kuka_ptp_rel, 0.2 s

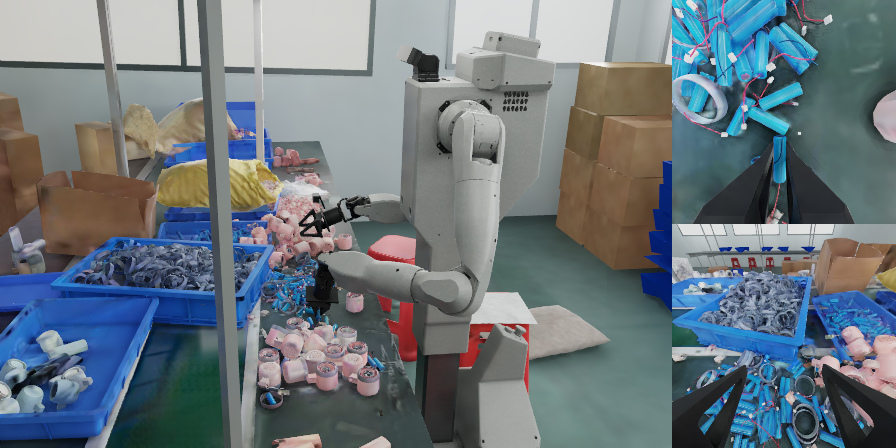R joints 30 -4 -3 126 -5 -27 1, 453 -251 206, 93 0 -36, 0 -100 0, 89. L joints 9 31 -45 -101 -32 37 59, 422 35 19, 12 -35 -93, -99 -2 -12, 14. Camera 546 1735 947, -10 -93 -34, -99 11 0

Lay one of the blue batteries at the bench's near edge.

L: PTP_REL {A1 3.14, A2 2.19, A3 -1.99, A4 -2.24, A5 -0.10, A6 -3.75, A7 5.84}
L: GRIP(0.0)
